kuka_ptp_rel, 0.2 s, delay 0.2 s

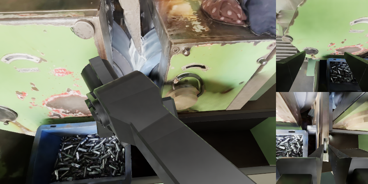R joints 28 102 85 -59 23 22, 369 -127 264, 39 -24 -89, 0 -97 26, 7. L joints 0 69 73 -43 1 0, 354 250 411, 78 -1 -63, -1 -100 1, 86. Camera 179 -101 640, 60 -5 -80, -8 -100 0

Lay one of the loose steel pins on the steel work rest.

R: PTP_REL {A1 -0.01, A2 -0.65, A3 -1.66, A4 0.96, A5 0.00, A6 0.01}
R: GRIP(0.0)
